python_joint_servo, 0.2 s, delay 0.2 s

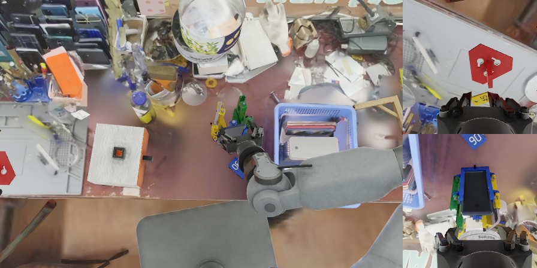R joints 26 38 -92 133 -68 -14 -73, 444 -133 194, 70 2 -71, -3 100 0, 76. L joints -2 -5 62 -85 78 -30 14, 479 589 116, 46 11 -88, -24 97 0, 33. Camera 177 11 1228, 24 -4 -97, -18 -98 0
right.servo_j([0.448, 0.670, -1.602, 2.313, -1.193, -0.247, -1.272])
right.gripper.move(0.076)
left.servo_j([-0.040, -0.094, 1.076, -1.488, 1.354, -0.515, 0.247])
left.gripper.move(0.033)

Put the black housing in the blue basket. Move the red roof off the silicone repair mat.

right.servo_j([0.452, 0.671, -1.605, 2.313, -1.192, -0.248, -1.272])
right.gripper.move(0.077)
left.servo_j([-0.039, -0.104, 1.075, -1.460, 1.318, -0.509, 0.281])
left.gripper.move(0.032)
